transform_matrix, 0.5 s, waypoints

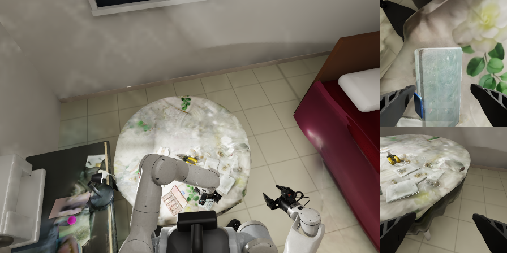R 260 -399 124, 75 33 -57, 40 -92 0, 82. L 281 -81 38, 0 0 -100, 52 86 0, 82. Camera -82 21 1309, 54 -3 -84, -6 -100 -1
right matrix: 0.525 0.399 0.751 0.260 0.226 -0.917 0.329 -0.399 0.820 -0.003 -0.572 0.124; gripper: 0.082
left matrix: -0.855 0.518 -0.004 0.281 0.518 0.855 0.001 -0.081 0.004 -0.002 -1.000 0.038; gripper: 0.082

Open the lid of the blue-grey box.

left matrix: -0.856 0.517 0.001 0.295 0.517 0.856 0.003 -0.060 0.001 0.003 -1.000 0.064
